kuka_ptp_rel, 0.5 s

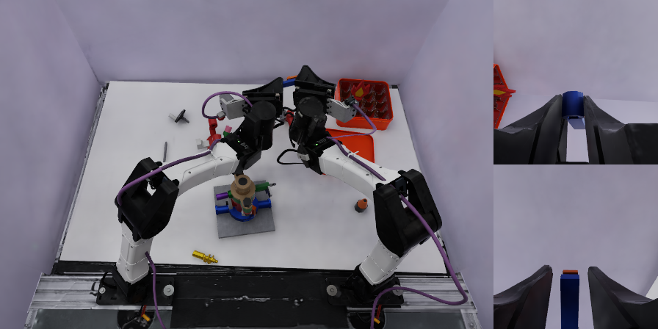R joints 29 97 65 37 50 77, 488 -150 325, 94 -34 6, 0 -18 -98, 34. L joints -47 114 88 25 -43 -97, 469 -70 311, 100 -7 -2, 3 10 99, 20. Camera -166 15 965, 51 0 -86, 0 -100 0

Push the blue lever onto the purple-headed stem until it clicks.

R: PTP_REL {A1 0.13, A2 0.08, A3 0.11, A4 0.03, A5 0.32, A6 -0.01}
R: GRIP(0.0)
L: PTP_REL {A1 0.01, A2 0.00, A3 0.09, A4 -0.14, A5 0.07, A6 -0.15}
L: GRIP(0.0)
